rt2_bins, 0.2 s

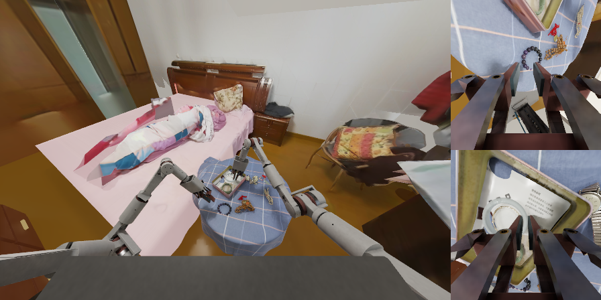R 652 -64 31, 3 16 -99, -21 -97 -16, 9. L 462 85 91, -10 -55 -83, -14 -82 56, 23. Base. Camera 113 0 752, 76 0 -65, 0 -100 -1

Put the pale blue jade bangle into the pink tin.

0 127 128 128 128 129 128 187 128 128 128 128 128 128 180 128 128 128
